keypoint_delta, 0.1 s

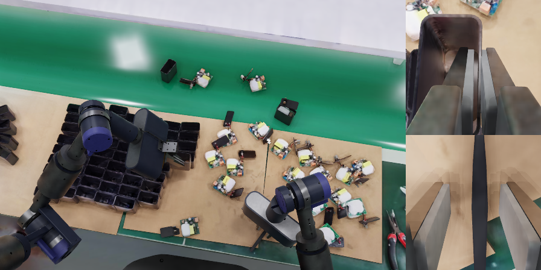R 170 1184 256, -1 100 0, 77 1 -64, 26. L -64 1079 418, 57 82 -6, -11 0 -99, 3. Camera 1205, 0 91 42, 100 0 0

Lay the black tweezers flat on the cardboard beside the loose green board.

R500499500504500496497500501 L500498501502499504502498495
